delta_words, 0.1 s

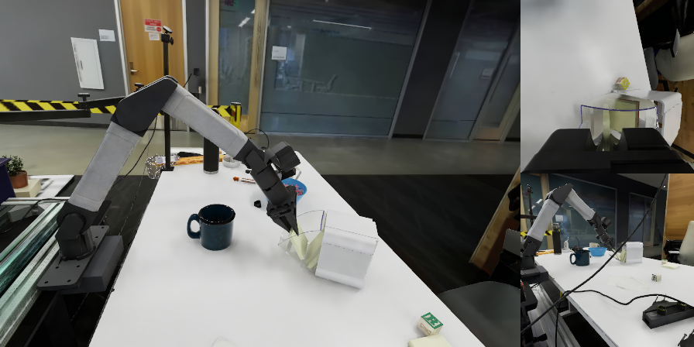R 126 402 557, 59 80 6, 79 -56 -26, 8. Camera 484, 3 40 92, 100 -9 0

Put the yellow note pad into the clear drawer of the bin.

R right 18 down 6 near 4 tipaway 3 ccw 2 tipright 2 open 28
